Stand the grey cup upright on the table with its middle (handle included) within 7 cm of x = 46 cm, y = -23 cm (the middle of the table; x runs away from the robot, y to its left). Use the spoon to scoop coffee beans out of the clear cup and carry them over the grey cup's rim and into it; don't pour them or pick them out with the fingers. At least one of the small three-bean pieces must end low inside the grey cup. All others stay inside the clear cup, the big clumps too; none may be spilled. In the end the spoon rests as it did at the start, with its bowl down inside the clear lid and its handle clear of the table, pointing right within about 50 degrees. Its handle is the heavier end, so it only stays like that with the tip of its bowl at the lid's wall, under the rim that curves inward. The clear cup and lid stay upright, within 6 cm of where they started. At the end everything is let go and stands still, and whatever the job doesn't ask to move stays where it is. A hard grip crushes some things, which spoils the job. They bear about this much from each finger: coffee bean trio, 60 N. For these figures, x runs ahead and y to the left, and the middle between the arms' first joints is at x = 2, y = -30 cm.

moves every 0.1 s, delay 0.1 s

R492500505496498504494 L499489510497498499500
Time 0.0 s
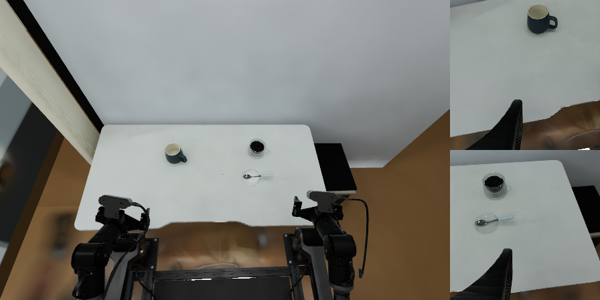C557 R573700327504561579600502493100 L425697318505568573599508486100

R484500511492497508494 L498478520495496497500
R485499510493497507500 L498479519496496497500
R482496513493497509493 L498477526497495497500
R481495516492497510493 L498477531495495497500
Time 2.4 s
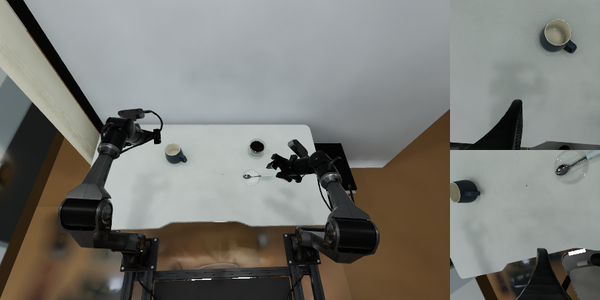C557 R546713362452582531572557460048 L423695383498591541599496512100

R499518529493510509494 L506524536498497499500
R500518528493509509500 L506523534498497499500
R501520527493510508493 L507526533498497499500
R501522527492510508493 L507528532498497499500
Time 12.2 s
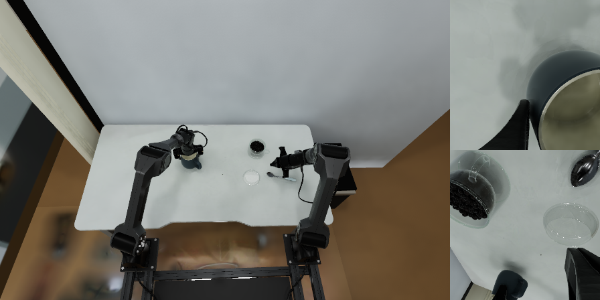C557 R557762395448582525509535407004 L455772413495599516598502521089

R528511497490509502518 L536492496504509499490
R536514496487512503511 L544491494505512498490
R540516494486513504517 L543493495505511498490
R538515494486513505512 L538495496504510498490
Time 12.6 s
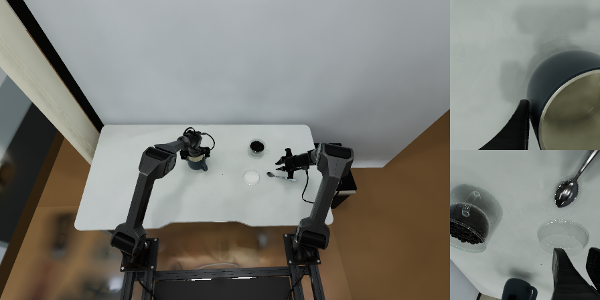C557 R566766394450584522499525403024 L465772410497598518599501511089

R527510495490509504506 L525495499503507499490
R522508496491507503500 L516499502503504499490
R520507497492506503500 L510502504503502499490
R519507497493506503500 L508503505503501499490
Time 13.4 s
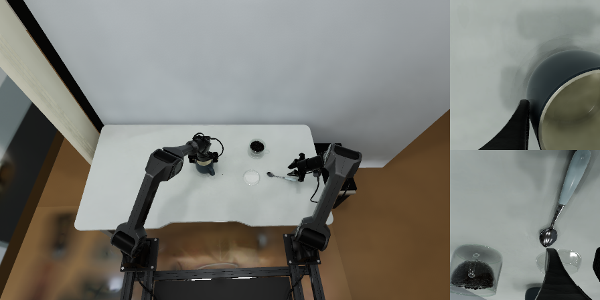C557 R581773392449585515482506402033 L474775407498598520600501503089

R509502499497503502500 L505497507503500498490
R509502499497503502500 L505497506503500498490
R509502499497503502500 L505497506503500498490
R508502498497503502500 L505497506
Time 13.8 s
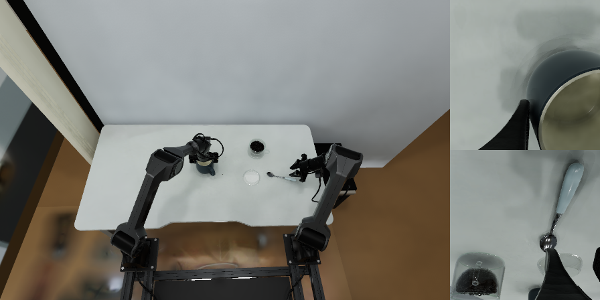C557 R583774391449585513479503402033 L474776408499598520600501504089

R506501499498502502500 L504497506
R503500499 L504496505
L504495506
L504494506
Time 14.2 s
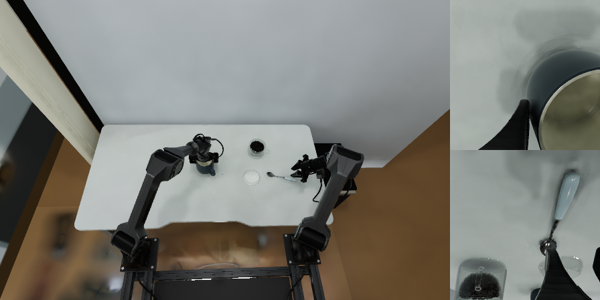C557 R585774391449585513477501403033 L474777408499598520600500504089

L504494506
R501498500 L504495505
L503496504
L502496502
L501497501
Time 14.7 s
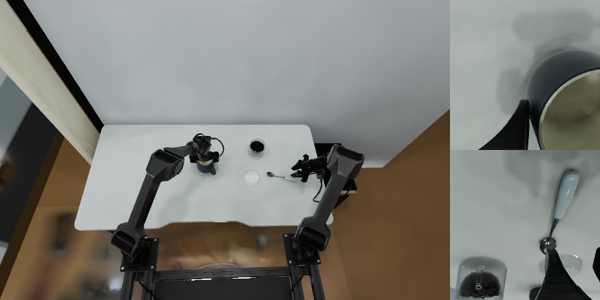C557 R585774391448584513477500403033 L475777409500598522600500504089

L501498501
L501498501
L500498501
hold
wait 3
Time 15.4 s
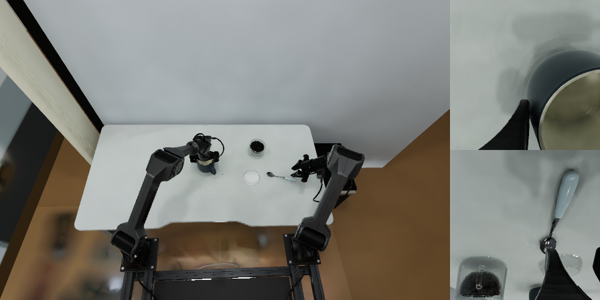C557 R585774391448584513477500403033 L475776409500597522600499503089

hold
R499513500499499500500 L500501500
R497522500 L500502500
R497521499 L500502500
R496520501 L500503500
R497518504 L500503500
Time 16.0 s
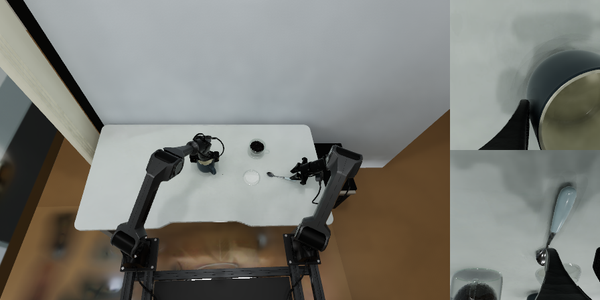C557 R585780390447584510477497403033 L475776409500597522600499503089

R497517505 L500504500
R497515505 L500504500
R498511505 L500504499
R498509504 L499505499
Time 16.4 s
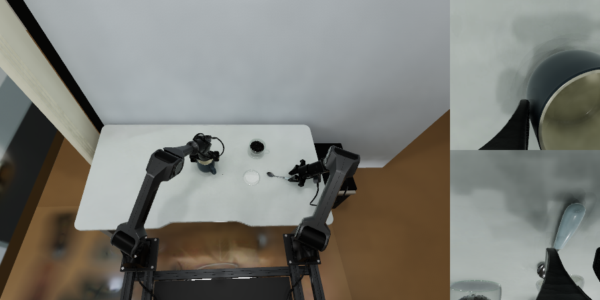C557 R584785390447584510477497403033 L475776409500597523600499503089

R498508504 L499506499
R498509504 L499506499
R498510504 L499506498
R499508504 L499504499
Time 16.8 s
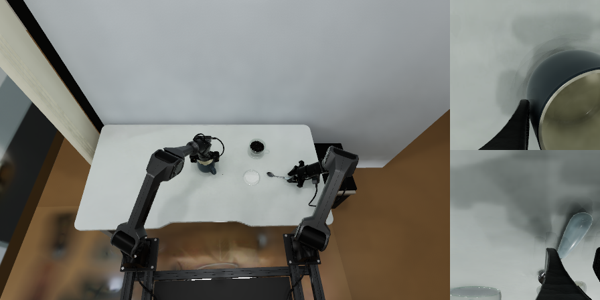C557 R583788390447584510477497403033 L475777409500597523600499503089

R499505504 L500503500
R499502504 L499503499
R500501503 L499503499
R500501503 L499502499
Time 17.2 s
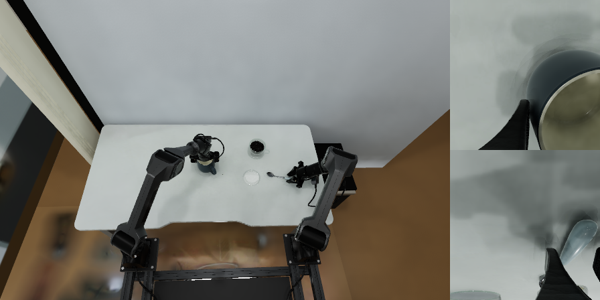C557 R583789390447584510478497403033 L475777410500597523600499503089

R500501503 L499502499
R500501503 L499502499
R499501501 L499502499
R500500501500499500492 L499502499
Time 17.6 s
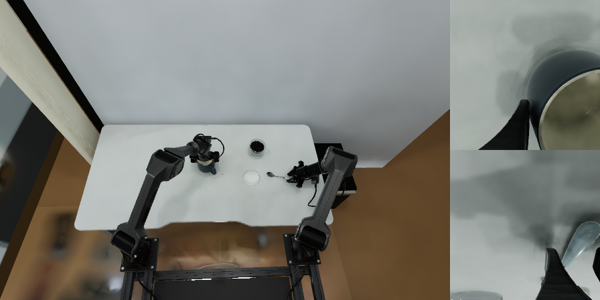C557 R583789391448585511477499403033 L475777410500597523600499503089

R500500500500499500492 L499502499
hold
hold
hold
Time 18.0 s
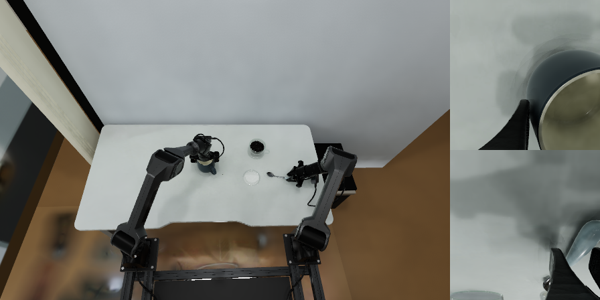C557 R583789391448585511478499403026 L475777410500597523600499503089

hold
R499500499499500500474
R499500499499500500474
R499500499500500500488
R500500499500500500489
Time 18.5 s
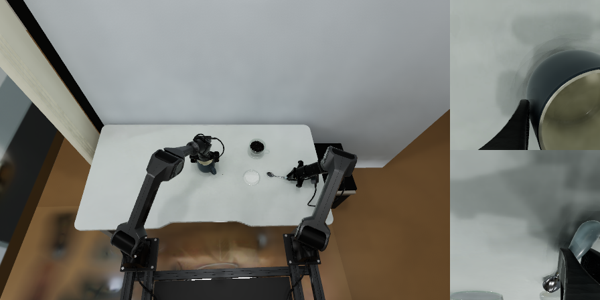C557 R583789391448585511478499403012 L475777410500597523600499503089

R500500500500500500489
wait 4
R500485501499498497490 L500501500500500501514
R500471502499497494490 L500501500500500501511
R492462503499496490490 L500500500499501500509
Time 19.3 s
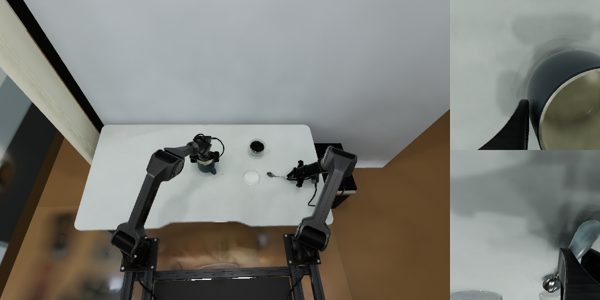C557 R583786391450586509479499402012 L475777410500597523600499504098

R484459503499495488490
R486472502499496490490
R478482500499497491490 L499500498
R471489499499497490490 L499501498
